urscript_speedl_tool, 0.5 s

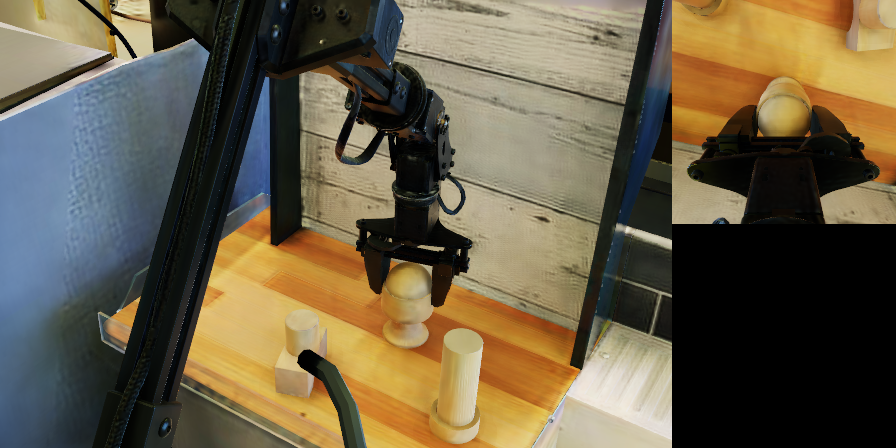R 66 450 596, 1 100 0, -94 1 34, 48. Camera 507, 0 55 84, 100 0 0

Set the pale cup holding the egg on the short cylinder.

speedl(in_tool([0.000, -0.009, -0.071, 0.00, -0.01, 0.03]), a=5)
rq_move(90)
